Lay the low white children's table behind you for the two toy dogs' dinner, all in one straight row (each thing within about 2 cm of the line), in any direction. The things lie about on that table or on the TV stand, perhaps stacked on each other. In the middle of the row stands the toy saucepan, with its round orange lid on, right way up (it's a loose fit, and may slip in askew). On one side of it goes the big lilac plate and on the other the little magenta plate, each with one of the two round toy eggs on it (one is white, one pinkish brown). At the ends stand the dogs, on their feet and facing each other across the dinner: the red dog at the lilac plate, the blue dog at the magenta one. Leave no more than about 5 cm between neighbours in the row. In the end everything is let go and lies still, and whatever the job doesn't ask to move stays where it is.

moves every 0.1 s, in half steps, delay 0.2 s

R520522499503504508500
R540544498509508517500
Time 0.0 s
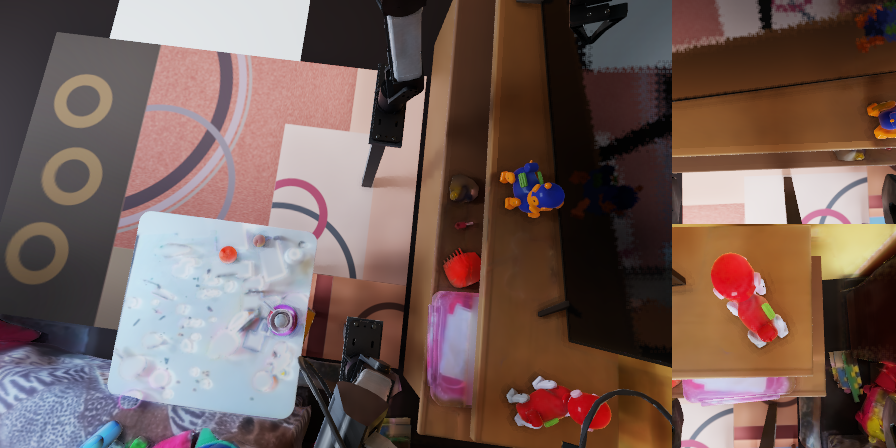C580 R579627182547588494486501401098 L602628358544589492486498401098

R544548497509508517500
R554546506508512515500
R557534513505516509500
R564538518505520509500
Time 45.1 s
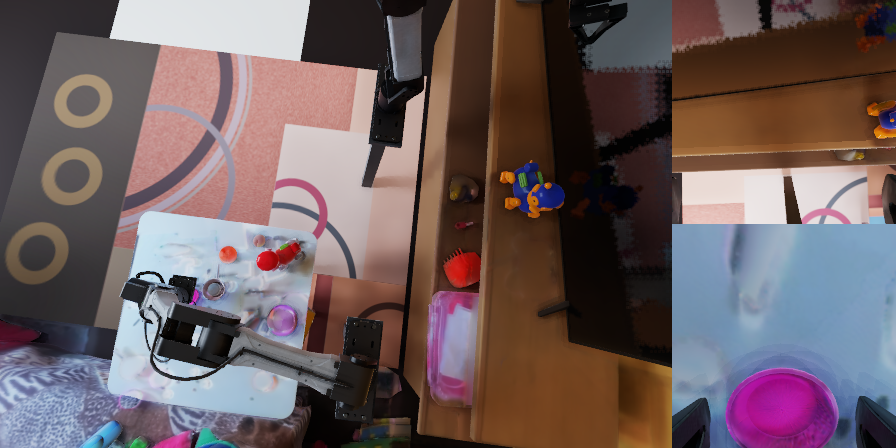C580 R386770242486599500514502599072 L602629358544590492486498401098

R504500501
R504500501
R504500501
R504500501
R504500501
R504500501
R504500501
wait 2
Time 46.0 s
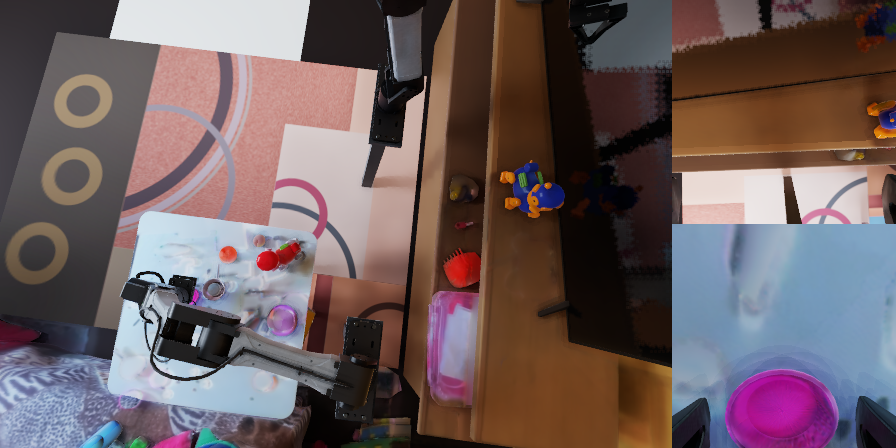C580 R386771241487599500514502599072 L602629358544590492486498401098

R498496502
R498496502
R496496503
R496496503
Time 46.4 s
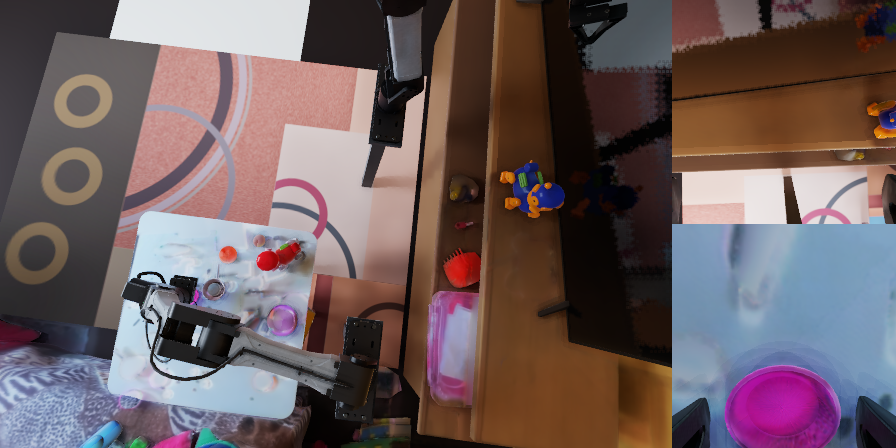C580 R387771241488599500514502599072 L602629358544590492486498401098

R494496503
R485472506501500504500
R475450508501500508500
R465418509504500512500
R452386514504500516500
R464378518504502516495
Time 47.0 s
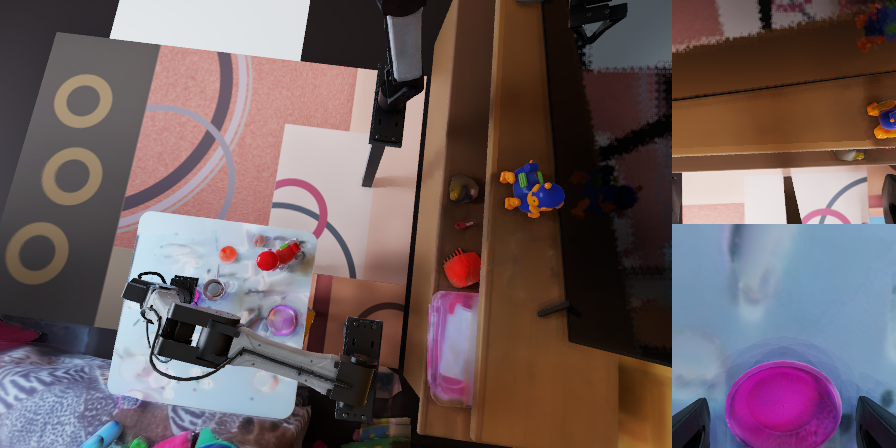C580 R388770241488599500514502599072 L602629358544590492486498401098

R487388518504504512495
R529434516501506504492
R560478519500510500492
R560498521499510496492
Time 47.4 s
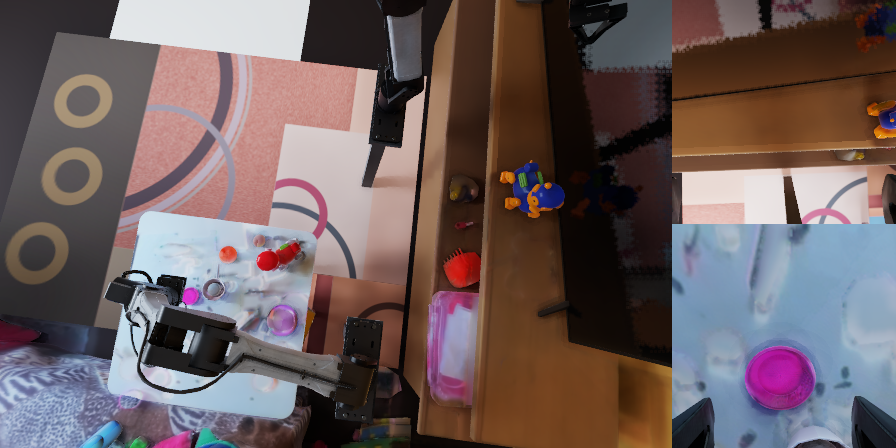C580 R385754242482598502515501599065 L602629358544590492486498401098

R562502521499510496492
R546492521500510500492
R538482520500510502492
R517476520501508504492
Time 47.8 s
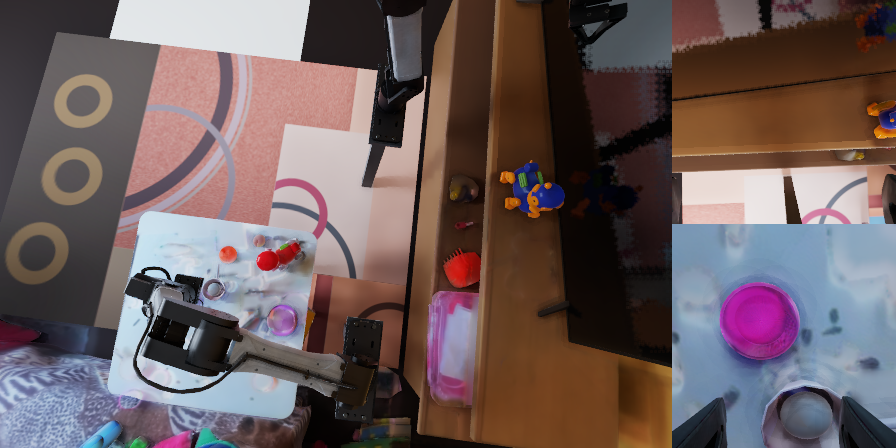C580 R398758244487599501519502598053 L602629358544590492486498401098

R511480517501506504494
R508484515503506504500
R510488513501506504500
R510488513
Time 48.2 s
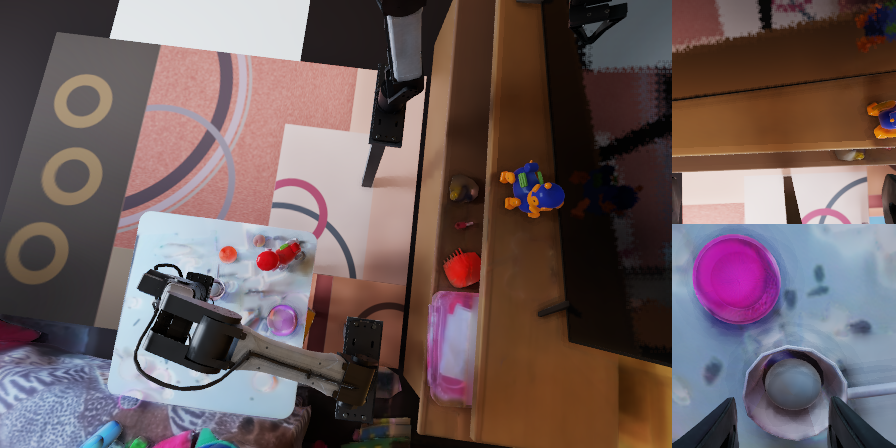C580 R403759245487599501522502598045 L602629358544590492486498401098

R506484513
R502482512501504504500
R500482512
R500482512501504504500
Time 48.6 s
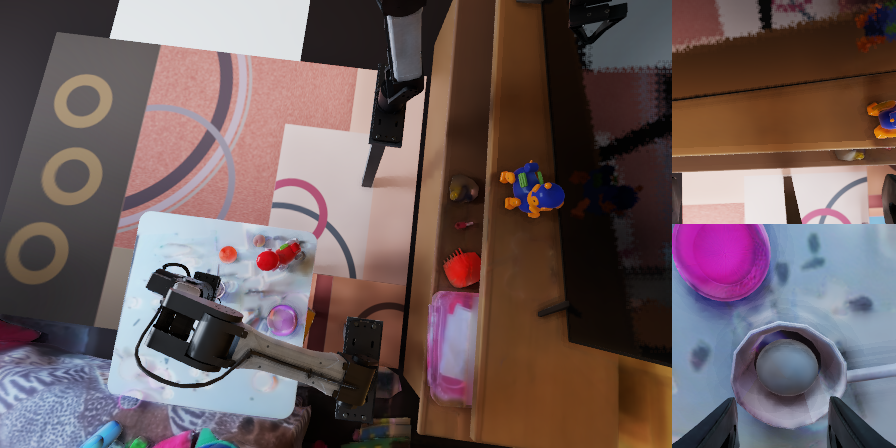C580 R407761245489599501523502597045 L602629358544590492486498401098

R500482512
R494480511
R488478512
R483476511503502506500
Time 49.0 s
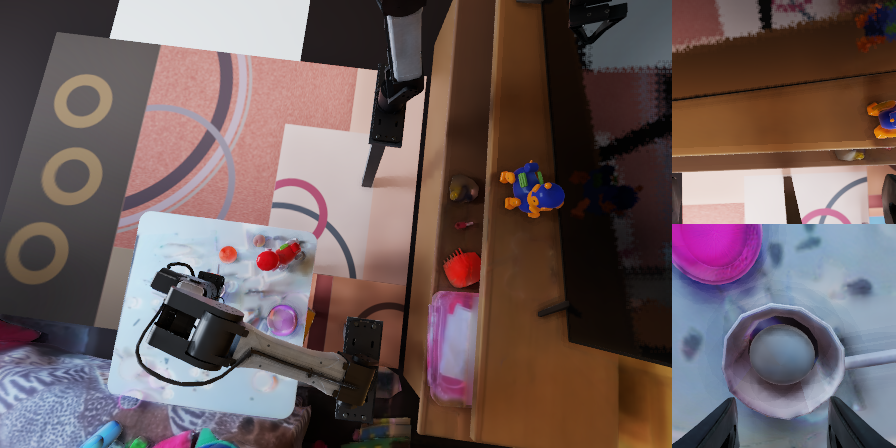C580 R410761245490599500524502597045 L602629358544590492486498401098

R483476511503502506500
R485480510
R493490507
hold
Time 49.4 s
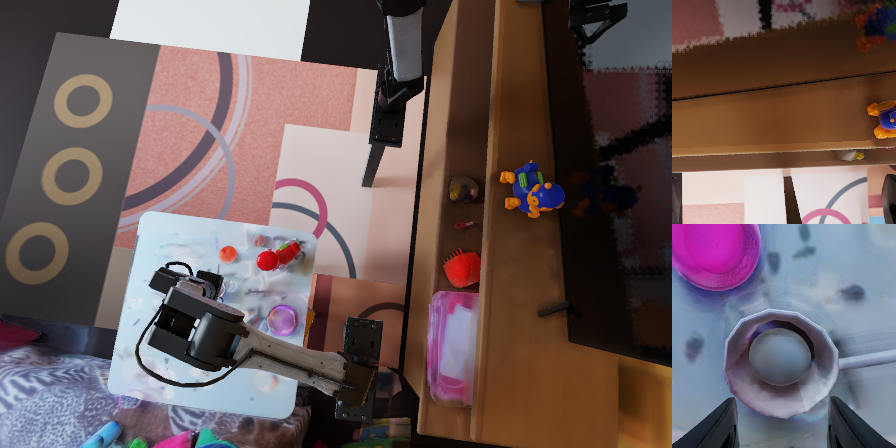C580 R408759246487599501524502597045 L602629358544590492486498401098

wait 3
R499512496
R497522492
R497532492
R499544492
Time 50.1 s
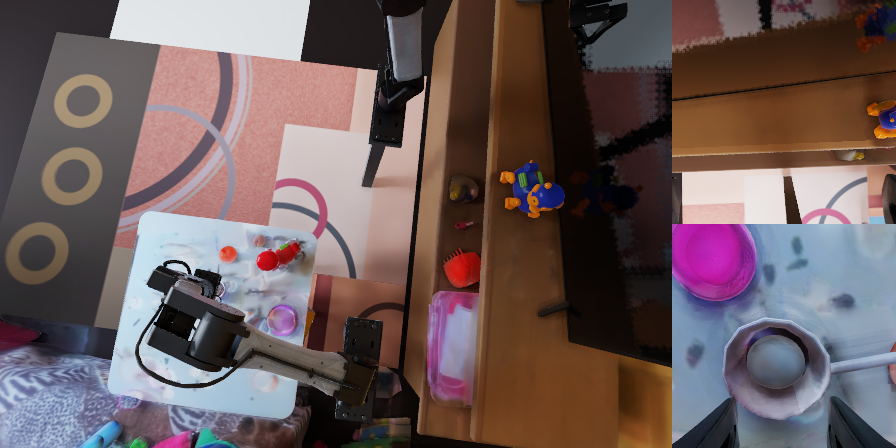C580 R407758247486599502525502597045 L602629358544590492486498401098

R501550494
R509556491497498494500
R510554488497498492500
R509550491497498494500
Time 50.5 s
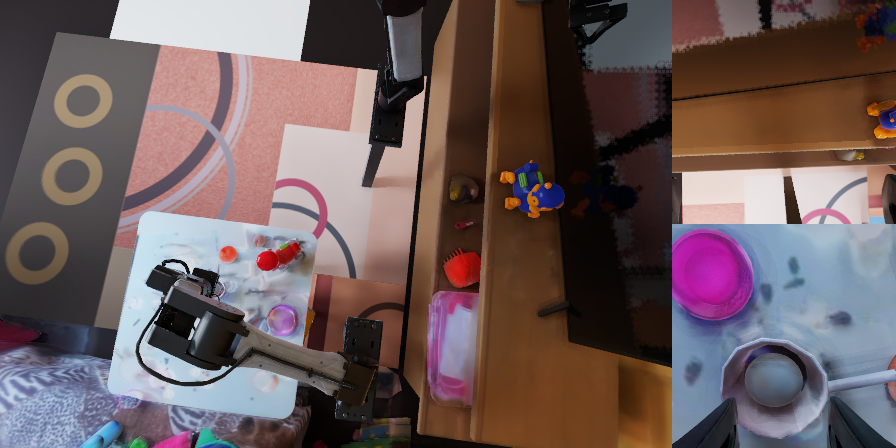C580 R405760248485599502526502597045 L602629358544590492486498401098

R507546491
R511546490497498494500
R510544488497498494500
R510542488
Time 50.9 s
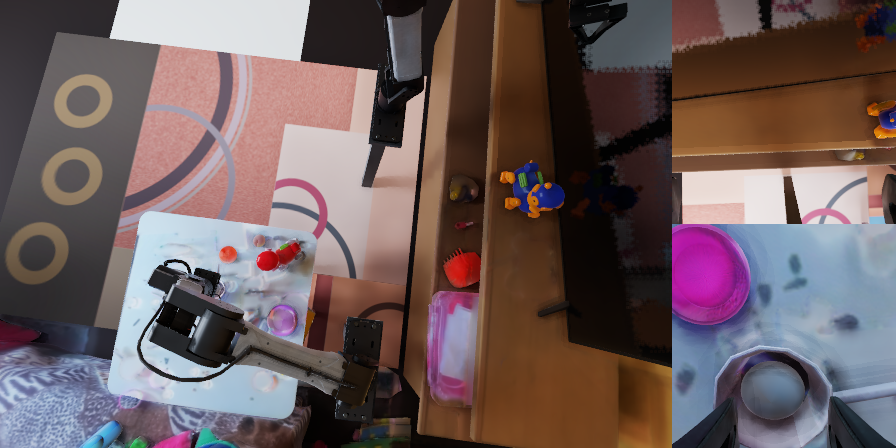C580 R405763248485599502526502597045 L602629358544590492486498401098

R510540488
R511536490
R511534490
R511534490
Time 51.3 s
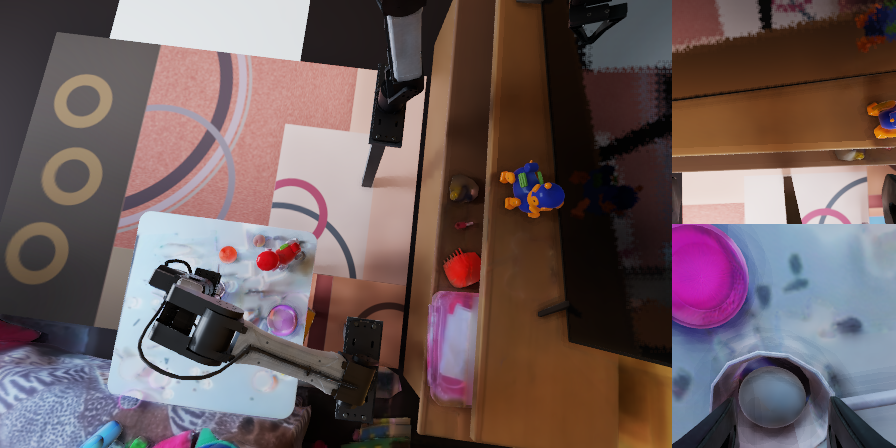C580 R405764248485599502526502597045 L602629358544590492486498401098

R512534488499498494495
R515530490499498494495
R509516493
R499504494
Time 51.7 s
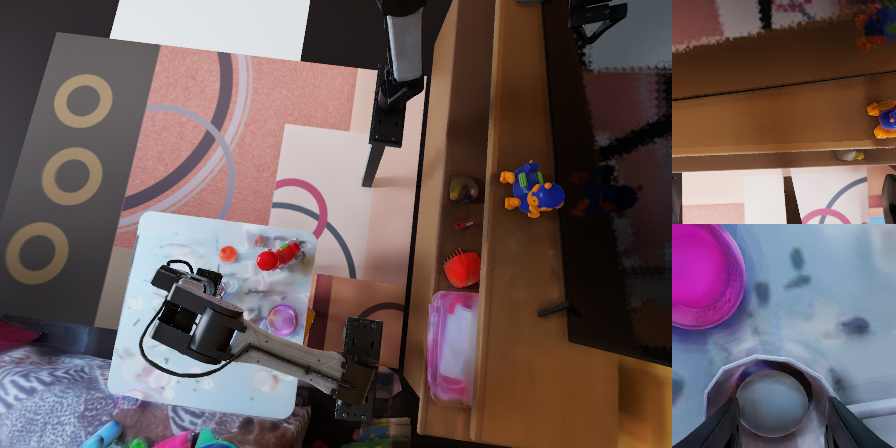C580 R406768247487599501526502597040 L602629358544590492486498401098

R493498497
R493498497
R496498499500500502495
R500500498500500500495
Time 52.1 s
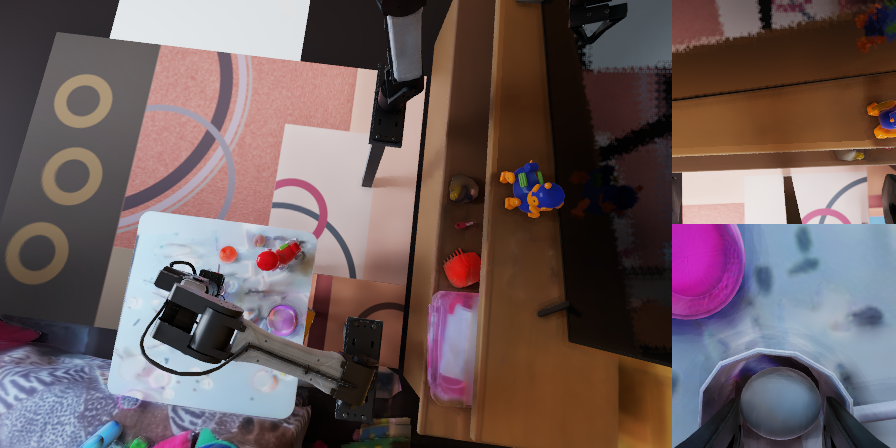C580 R406768247487599501526502597040 L602629358544590492486498401098

R502500500500500500492
R504500499500500498492
R504500497500500498492
R502500498500500500495
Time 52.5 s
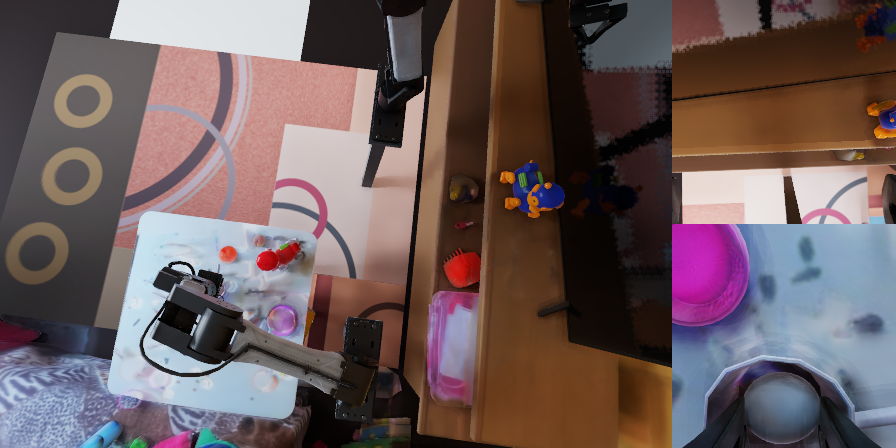C580 R406768247487599502525502597035 L602629358544590492486498401098

R502500498500500500495
R504496499500500500506
R504490499
R504480499
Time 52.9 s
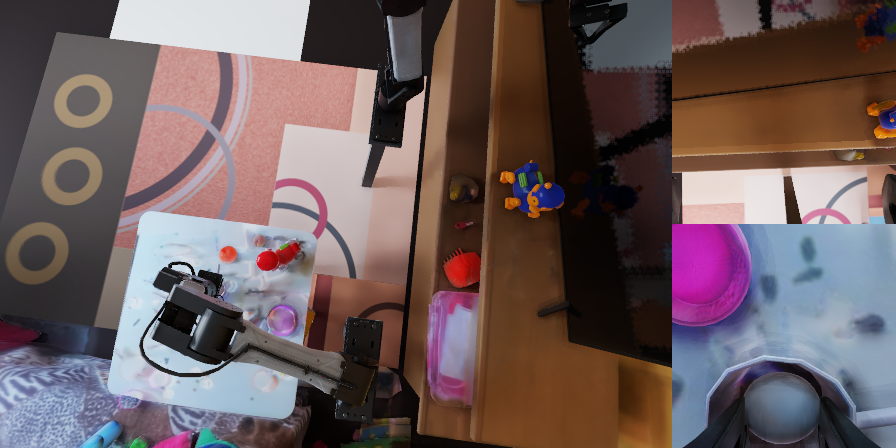C580 R406768247487599502525502597035 L602629358544590492486498401098

R504470499
R502454500
R496438503
R487438506
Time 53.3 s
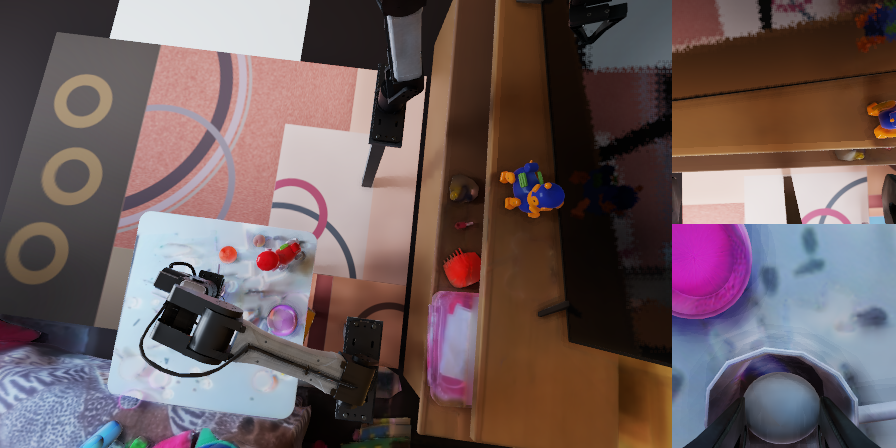C580 R408768246488599501525502597035 L602629358544590492486498401098

R479446509501500506500
R485460506
R489470506
R487470506
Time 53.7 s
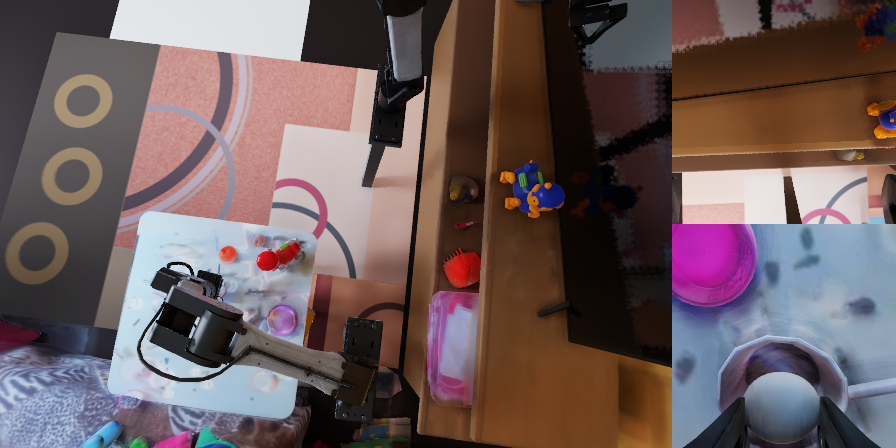C580 R408764246489599501525502597035 L602629358544590492486498401098

R487470508
R487472508
R491478505
R500492502
